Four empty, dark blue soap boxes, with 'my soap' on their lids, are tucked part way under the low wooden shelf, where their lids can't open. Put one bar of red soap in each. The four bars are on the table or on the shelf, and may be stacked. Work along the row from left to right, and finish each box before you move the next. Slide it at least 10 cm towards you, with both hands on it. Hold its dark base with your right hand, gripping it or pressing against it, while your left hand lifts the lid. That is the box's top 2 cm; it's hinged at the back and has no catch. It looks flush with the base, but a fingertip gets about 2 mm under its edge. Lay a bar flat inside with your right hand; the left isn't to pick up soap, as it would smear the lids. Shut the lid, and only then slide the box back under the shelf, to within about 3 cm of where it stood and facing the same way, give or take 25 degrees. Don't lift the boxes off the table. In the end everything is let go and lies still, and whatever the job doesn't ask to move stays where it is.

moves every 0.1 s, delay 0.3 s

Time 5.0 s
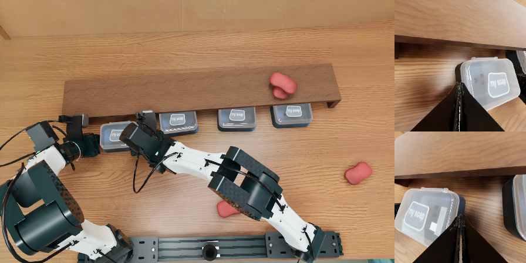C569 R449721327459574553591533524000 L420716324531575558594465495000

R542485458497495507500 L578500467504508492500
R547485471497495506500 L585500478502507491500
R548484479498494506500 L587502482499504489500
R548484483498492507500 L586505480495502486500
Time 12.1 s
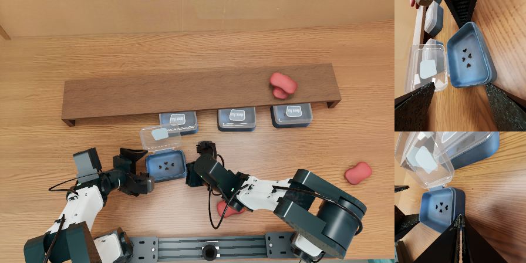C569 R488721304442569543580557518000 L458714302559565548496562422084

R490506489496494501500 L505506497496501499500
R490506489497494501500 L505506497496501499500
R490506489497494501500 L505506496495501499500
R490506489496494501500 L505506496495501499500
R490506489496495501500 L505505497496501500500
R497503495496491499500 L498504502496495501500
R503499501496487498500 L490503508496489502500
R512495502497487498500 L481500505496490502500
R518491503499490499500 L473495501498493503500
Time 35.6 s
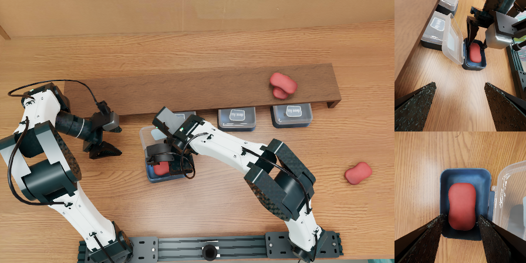C569 R479716304469594488481506598056 L440701317573568490517468407080

R530496500494558510492 L507503501
R528496501492559512492 L514506503500498500500
R526493502492559516492 L527509506499496500500
R524493501492558520492 L535509508499493499500
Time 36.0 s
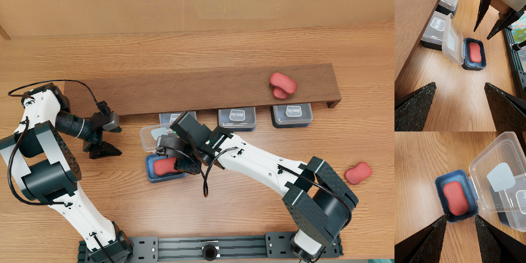C569 R484709305455589508523502597044 L440701318573568490517468407080

R523500500492557522492 L539506509499491499500
R522508501492556523492 L539502509499490498500
R514522502493542516492 L527486502502491499492
R508531504495528509492 L516472494505493500492
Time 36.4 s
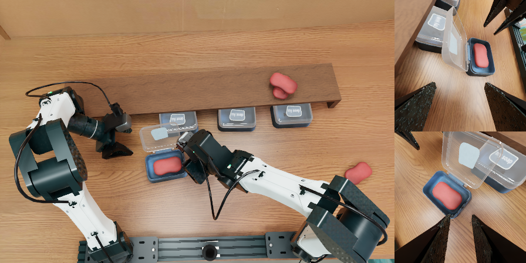C569 R490710304450582528568517572032 L448708320572569491518469407080

R505523506498517503492 L508464489512495502486
R507515503498511499492 L506465487517497503490
R505501504501507500492 L508478478521499504490
R502496505502505500493 L510489472525499505494
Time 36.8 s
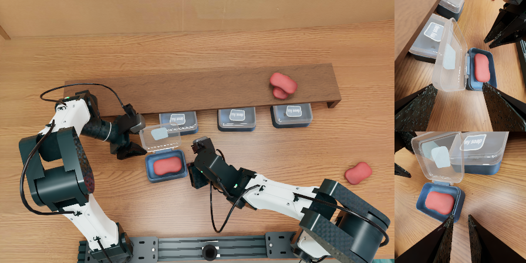C569 R492717304449575542584534542020 L456706319572570498524472407070

R503497504502504499495 L511501466526500506500
R503497504502504499495 L512508464526500506500
R502497503502503499495 L511515467523500505511
R501498502 L510518471521500505511
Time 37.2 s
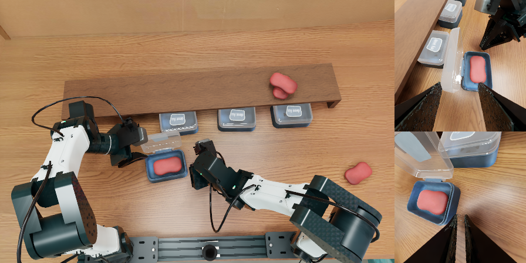C569 R493720304451576543586535537007 L459701311567572519527501404058

R501498501 L498506477512500503506
R500498501 L487493481504500501500
R500498500 L480489488497489498492
R499497500 L480487496494480497492
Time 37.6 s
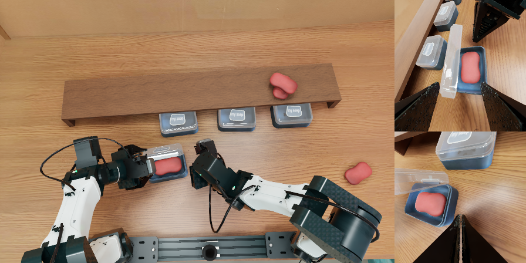C569 R493720305453576545587533536000 L462706301561569539525530408068

R498497500 L484491500488467495480
R498497500 L487500498479457491483
R498497501 L488509495474449486478
R498497501 L488513496473445483485
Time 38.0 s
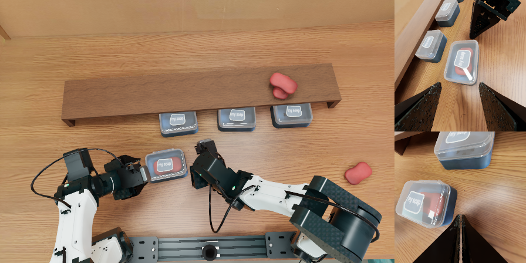C569 R494720305454576545588533535000 L458704295558569543536525410057

R499497501 L488514496475442479479
R499497501 L487513496478440477485
R499498501 L487515497482439476476
L487516498485439475482
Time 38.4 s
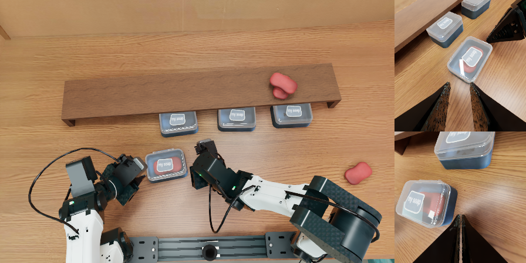C569 R494720305453576545588533535000 L456705294545573552574502433027

L491524499488450480500
L493532500490460485500
L492525500493473492500
L489514499495481496500
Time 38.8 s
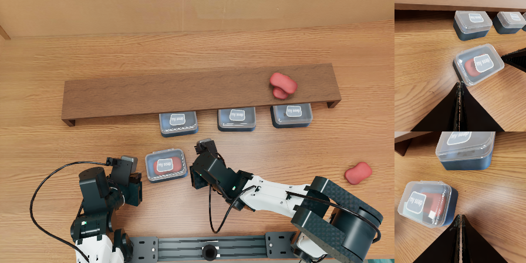C569 R494719305453576546588533535000 L456708294532572562595476480000

L489504502498488499500
L491501502500493501500
L493501502500495502500
L493501502500496502500
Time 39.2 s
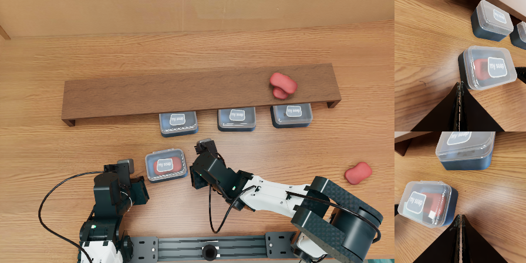C569 R494719305453576546588533535000 L456715293525574563593465504000

L494501501500497502500
L496501501
L498501500
hold
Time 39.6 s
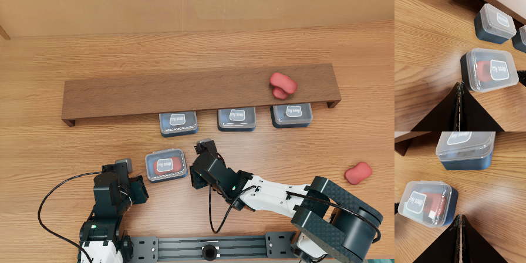C569 R494719305453576545587533535000 L455715294523574564593465508000

hold
hold
hold
R495499498500501500500 L504500501500502500500
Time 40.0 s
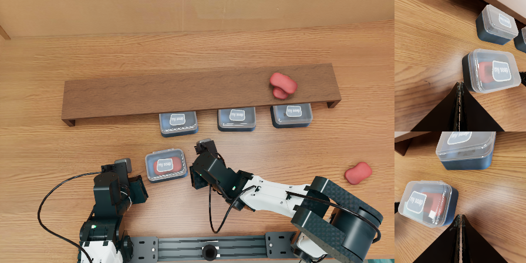C569 R494719305453576545587533536000 L455715294521574564594466509000

R491499496 L508501503500503500500
R484499493500503501500 L514500505500506499500
R481501491500504500500 L519501505500508498500
R477501491499501503500 L523498504501510495500
R475500492498497506500 L526495503501512492500
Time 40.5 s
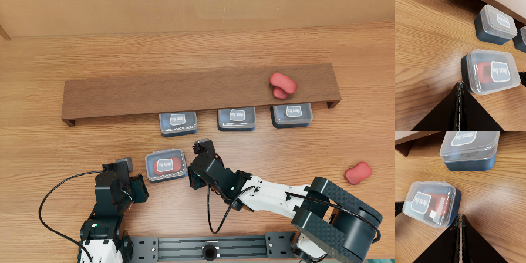C569 R491718304451575545587534536000 L456715295522574564594466506000

R479499493498496506500 L524495500501511491500
R479497492498495506500 L523494498501511491500
R469496490498496505500 L512493497501510491500
R459497490498497505500 L501494496501510492500
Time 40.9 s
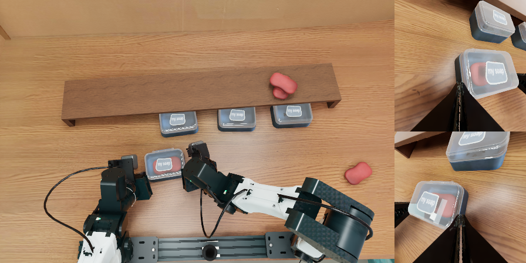C569 R488718303453574547588534534000 L458716297524574563594467503000

R443497488498498505500 L485494496501512492500
R435497486497499505500 L474493497502514493500
R432497485497500505500 L469486503506517494500
R432498485497501505500 L467484506509520496500
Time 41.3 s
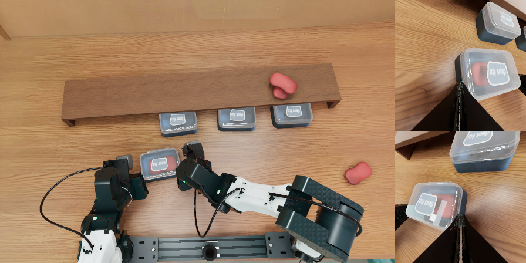C569 R482718304453574548588534533000 L453717296523575562593465508000

R433498489497502505500 L466484512512520497500
R432498494497502506500 L464484518514520499500
R441497510498502507500 L473486533513518498500
R451498524498501506500 L482487547512516498500
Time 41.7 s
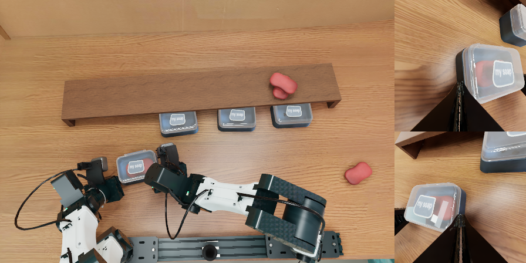C569 R464719302455575549589533531000 L436719294525579556592462512000

R467499536498500505500 L499487558511513496500
R477500543498499505500 L511488563509511494500
R485502545498497504500 L518489564506508492500
R486503545498495503500 L519491563504506490500
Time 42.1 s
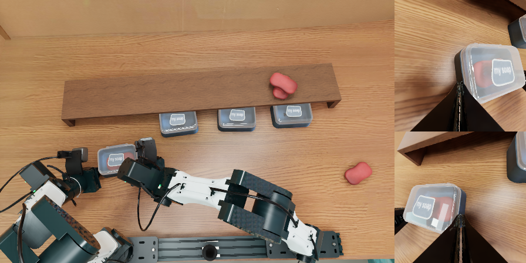C569 R450719310457574552590534526000 L421719303528578555594466500000

R485504537498494502500 L519492554503505490500
R485504528499494502500 L518491545502504491500
R485504510499493502500 L518491528502504491500
R485504498498493502500 L518491517503504492500
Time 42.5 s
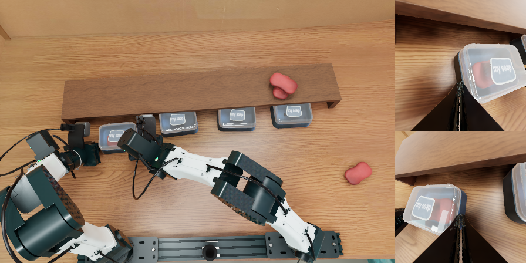C569 R449719328459574553591536521000 L420719323531577556594468492000

R485504492498494502500 L518491510504504492500
R485504491498494503500 L518491509504505493500
R486505490498494503500 L518491509504506493500
R486506490497494502500 L518491509504506493500
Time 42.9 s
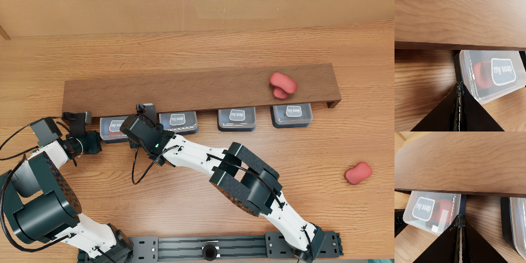C569 R449719335459573554591535522000 L420719330531577556594467493000

R486505490497494503500 L518491508504506493500
R485504490498494503500 L518491508504505493500
R486503490498495503500 L518491508504505493500
R486503490498495503500 L518491507504506493500
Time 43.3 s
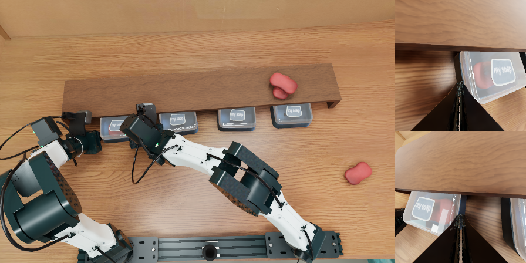C569 R449719336459574554591535522000 L420719330531577556594467493000

R496505495498496500500 L507493503504502495500
R505507500499496497500 L495495500504498498500
R513504500499497497500 L488493499504498498500
R521502501499498497500 L483492496503499497500
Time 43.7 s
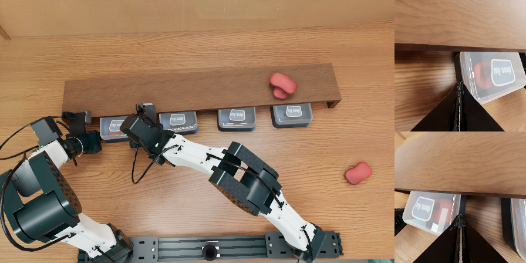C569 R449719336459574553591535522000 L420719330531577556594467494000

R525488491499500497500 L485479486502500498500
R527472482501501497500 L486465480503501500500
R537454474502503498500 L504450476506501503500
R547449467503504498500 L520440476510502505500
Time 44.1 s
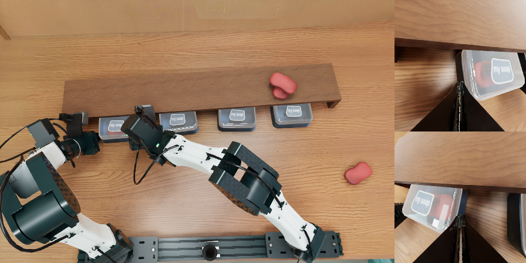C569 R448721333456575549590535527000 L418719328532576556593464496000

R565469475502503498500 L548461482508501504500
R580491491502504497500 L566486490504500501500
R591510503501504496500 L576504495500497498500
R597517509501504494500 L572508495497492498500
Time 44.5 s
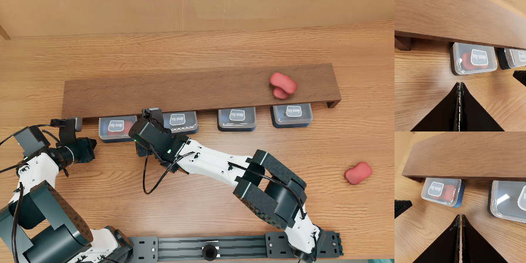C569 R457707324454575547588536529000 L422706319531575558594465495000

R592521513501502495500 L564514502496489498500
R584523515502500496500 L557520510496487498500
R563531519501499495500 L534529516495485499500
R544536518500499494500 L516536519494485500500
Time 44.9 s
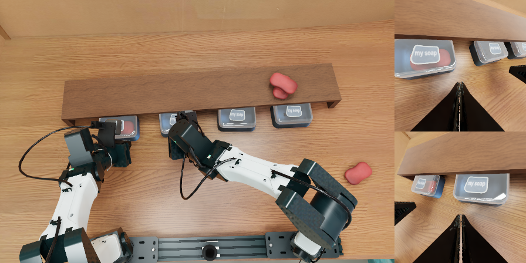C569 R482707323454574548589537527000 L450705318535573559593467485000

R525528509499498495500 L498526513495487501500
R521528499497500494500 L493513505496491502500
R518520495497501494500 L492500505500494502500
R519518496498502495500 L494497505501496501500
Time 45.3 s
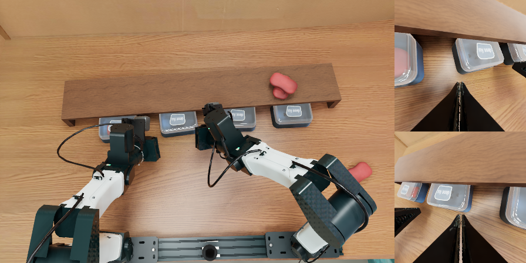C569 R497712332453572551588538529000 L466714323534573559593464491000

R520518496497503494500 L496497504501497501500
R520518496497504494500 L496497504
R516515497498504495500 L497497504
R512511498498503496500 L498497504
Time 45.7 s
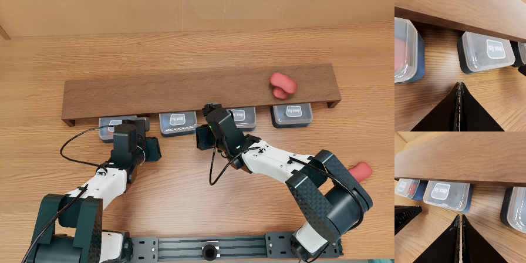C569 R498714332451572549587537531000 L465716324531575558593465496000

R509506500499503497500 L499497503
R505502501 L499497503
R502501500 L500496503
L500497503
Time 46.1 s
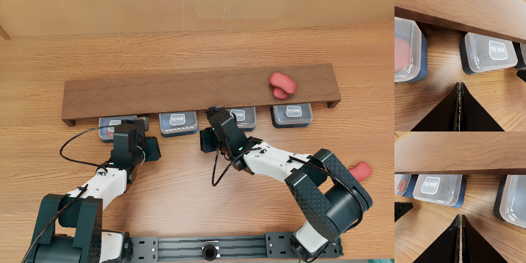C569 R501717331455575548589535529000 L464716324529575559594465498000

L500497503
L500497502
L500498501
hold
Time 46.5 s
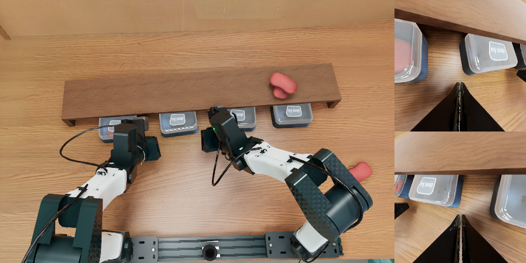C569 R502718331457575549590534528000 L464716324529575559594466498000

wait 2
R498500509 L499499510
R498500519 L498498519
R493500534 L498501532
R487493547503498503500 L496506538
R476489535504496504500 L505508527498501500500
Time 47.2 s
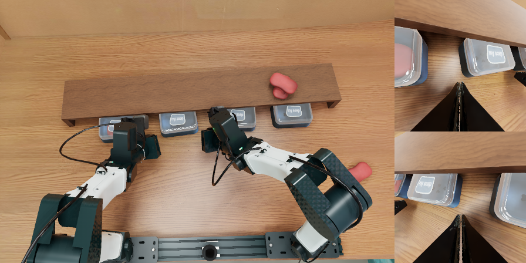C569 R503719331458577548591533527000 L464714327529574561594465497000

R470490517503495504500 L516509513498503500500
R462489503502491506500 L527508501498507496500
R456487497502488509500 L535506500499511493500
R464487498501490509500 L526505499499508494500
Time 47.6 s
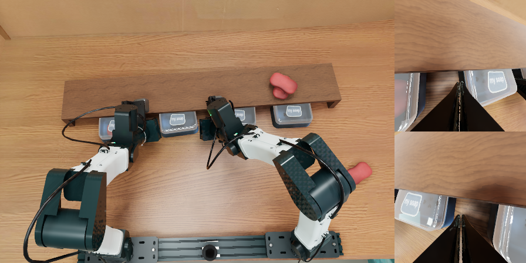C569 R501721341459577549591533525000 L465713339528573562594466498000

R470487499501491508500 L522504496498508494500
R473485488501492507500 L520502484497507494500
R476483478501493507500 L518500473497507495500
R476484459501494507500 L518501455497508495500
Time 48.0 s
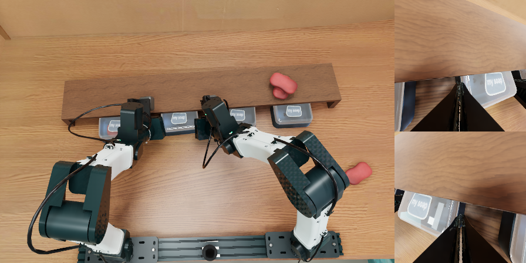C569 R498721341457577548590533527000 L468714341530572562594466495000

R477485443501495508500 L518503440497509495500
R476485436501497508500 L517506433497511494500
R476486437500499508500 L516507432497512493500
R475487438500501509500 L516508432497514493500
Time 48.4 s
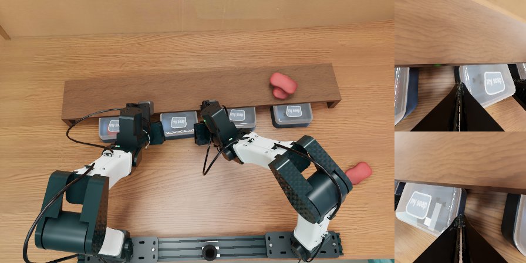C569 R497721335458577548590533527000 L467713334530572562594466495000

R476487439500502509500 L516508432496515493500
R477488448499502509500 L517508439496516492500
R477488456499501510500 L518508448497516492500
R484488473498501509500 L507509462496511494500
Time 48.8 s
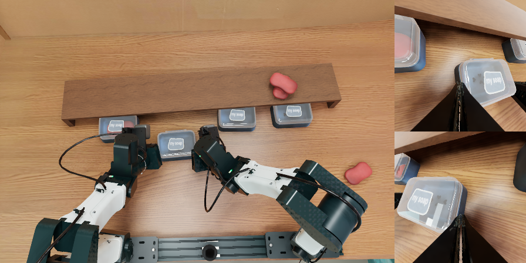C569 R496721315459576551591532526000 L466713316530572562594466493000

R490489483498499507500 L496511469495507497500
R495490491498499506500 L492511477502513504500
R501491494500499504500 L489510483509520512500
R506493496500500502500 L494511487516532521500
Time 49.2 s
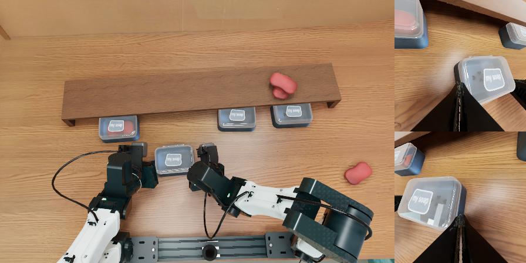C569 R494721304460575553592533522000 L464714304533573560593466489000

R508493498501501501500 L500510489522541526500
R508492500501501501500 L505509490525548529500
R509493501502502500500 L507509489526551531500
R508492505499502504500 L509509489527552531500
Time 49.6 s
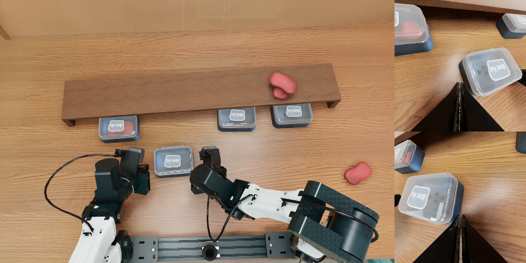C569 R496722302460576552592534521000 L460714302534569564594481471000

R508491510497502508500 L510508489529553531500
R503488515494500514500 L511506489530554531500
R496487515491498519500 L511501492532554530500
R491486512491496519500 L510497496531548526500
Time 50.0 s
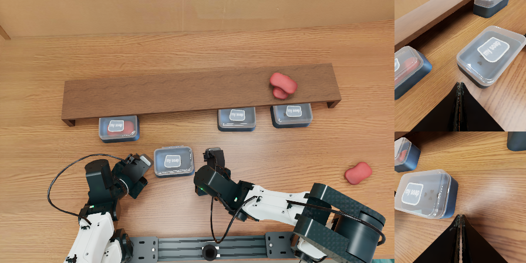C569 R500722301462577551592533519000 L458715302542565564572520433000

R490487507492495518500 L509495498527542521500
R489489501495494513500 L508497496518528513500
R491492498497495508500 L507497496512518506500
R493493498499496505500 L506499495506510501500
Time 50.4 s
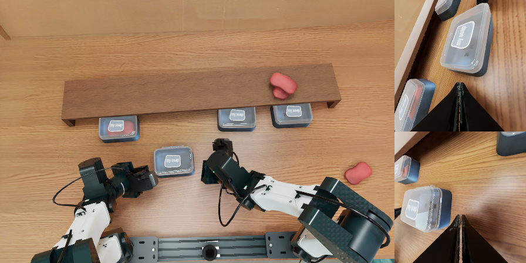C569 R502721307453575546587547513000 L458717301552563558524554420000

R495493500500498504500 L505500495502506498500
R496493501500499504500 L505500495500504497500
R496493502501499503500 L505500496499503497500
R497494502501499503500 L504500497499502497500
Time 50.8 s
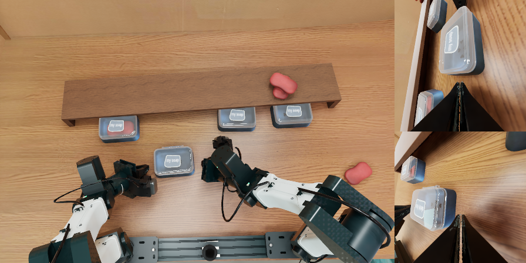C569 R500720307447574542584553513000 L459716301555561556503566425000

R497494502 L502500498
R498495502 L501500498
R499496501
R499497501
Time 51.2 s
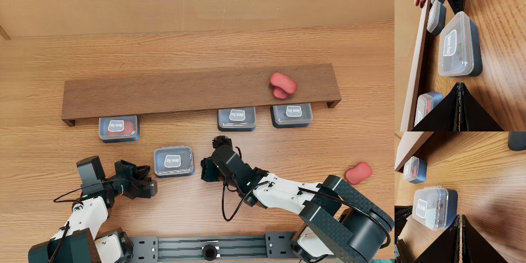C569 R500719307445573541583555513000 L460716300558560555502566425000

R499498501
hold
hold
R485499502501498501500 L508504500501502502500
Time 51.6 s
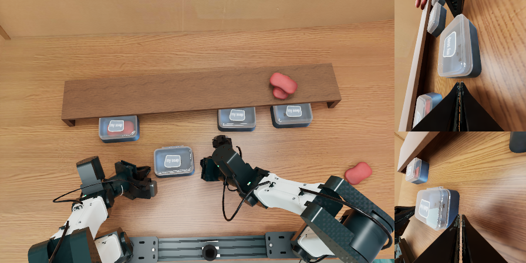C569 R499718307444572541582556514000 L460716300559560554503566425000

R471498502501495501500 L516506500501504504500
R470499501500494502500 L517509497499504502500
R474500498500494503500 L514514490496502499500
R485508492499496502500 L508520482495500499500
R487513485499497501500 L508523475495501498500
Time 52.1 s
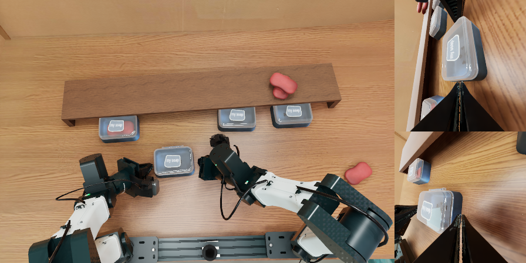C569 R496718308443571541581556515000 L462715302560558555498569428000

R489515484499497501500 L507523476494501498500
R491518483497496500500 L508521480495502498500
R493516485496496499500 L508512486497502498500
R493513486496496499500 L508509486497502498500
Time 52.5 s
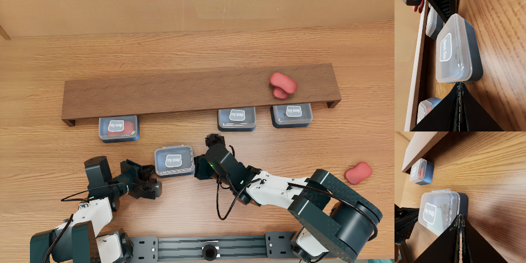C569 R494719308441569543580557517000 L463719300559559555498569428000

R493510486496496500500 L507508486496502498500
R493510486496496500500 L507508486496502498500
R493510486496496500500 L508508486496502498500
R493510486496496499500 L507508486496502498500
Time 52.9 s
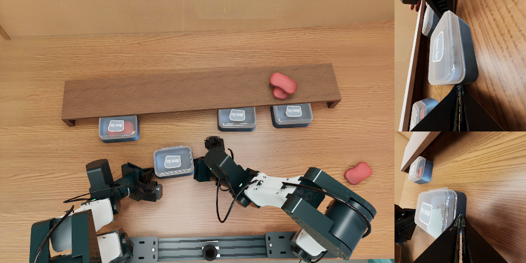C569 R493720308442569543580557518000 L463721300559559555499569428000

R493507487496496500500 L507508486496502498500
R493507488496496500500 L507508486495502498500
R493507488496496500500 L507508486495502498500
R493507488496496500500 L507505488495500496514
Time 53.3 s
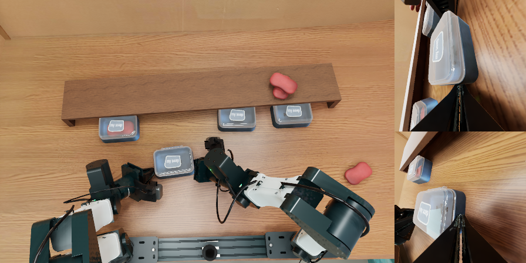C569 R493721308442569544580557517000 L463721300559559556498569428000

R493507488496496500500 L507501490496498494510
R493507488496496500500 L507501490495499494515
R493507488496496500500 L508502490494500495508
R493507488496496500500 L508500493495502498517
R493507488496495500500 L508499495495503499514
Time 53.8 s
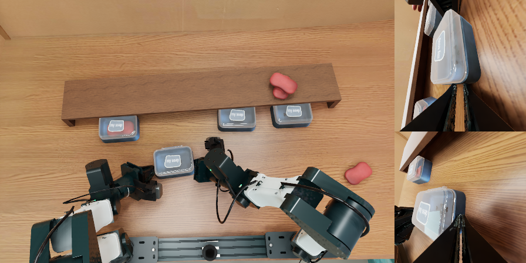C569 R494721308442569544580557517000 L463720300558558557500570429011

R493507488496495500500 L508498497496505501522
R493507488496495500500 L508499499496506502516
R493507488496495500500 L508499500496506503525
R493507488496495500500 L508499501496507504518
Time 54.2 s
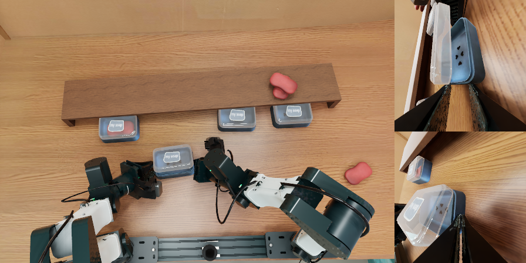C569 R493721308442569544581557517000 L463718301559558556502569428033

R493507488496495500500 L508500502493505503526
R493507488496495500500 L507500503491504502518
R493507488496495500500 L507503501490503501515
R493507488496495500500 L507505499491502500507
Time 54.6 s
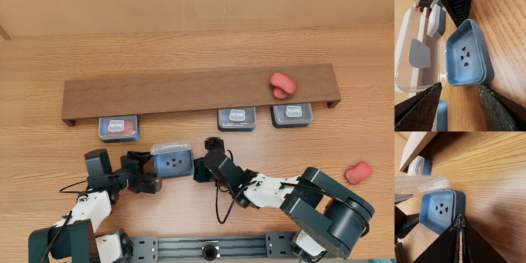C569 R493721308442569544581557517000 L463715304560561552497567426065

R493507488496495500500 L506505497494502500500
R493507488496495500500 L506505496495502500500
R493507488496495500500 L506505495496502500500
R493507488496495500500 L506505495497502500500
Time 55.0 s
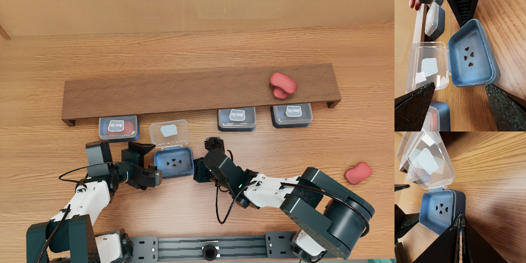C569 R493721308442569544581557517000 L464714307560565547495562421084

R493507488496495500500 L506505495497502500500
R493507488496495500500 L506505495497502500500
R493507488496495500500 L506505495497502500500
R493507488496495500500 L506505495497502500500
